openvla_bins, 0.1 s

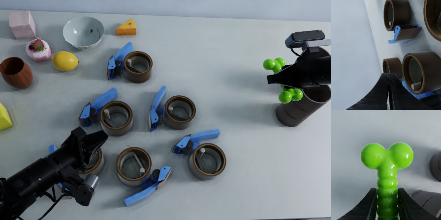R 301 -84 685, -19 -3 98, 97 -14 18, 23. L -144 63 597, 60 -44 67, -34 63 70, 1. Camera 704, 9 -46 -88

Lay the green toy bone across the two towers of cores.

143 124 131 126 136 144 31 128 128 128 128 128 128 4
